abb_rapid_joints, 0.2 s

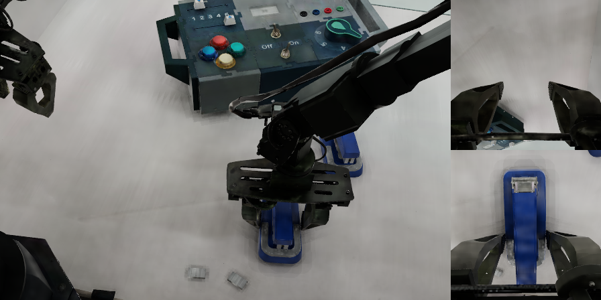R joints 54 23 32 -1 35 53, 190 -7 25, 0 -1 -100, 3 -100 1, 55. L joints 15 -17 50 -8 47 40, 253 338 163, 18 -5 -98, 33 94 2, 68. Camera -104 37 567, 60 7 -80, 11 -99 0
T_ROB_R: MoveAbsJ [54.4,22.8,32.2,-0.6,34.9,53.3], vmax, fine, tool0;
T_ROB_R: g_MoveTo 55.2;
T_ROB_L: MoveAbsJ [15.2,-16.5,50.0,-8.3,47.5,39.6], vmax, fine, tool0;
T_ROB_L: g_MoveTo 67.8;

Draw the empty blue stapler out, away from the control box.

T_ROB_R: MoveAbsJ [56.4,21.4,36.7,-0.9,31.3,57.7], vmax, fine, tool0;
T_ROB_R: g_MoveTo 44.5;
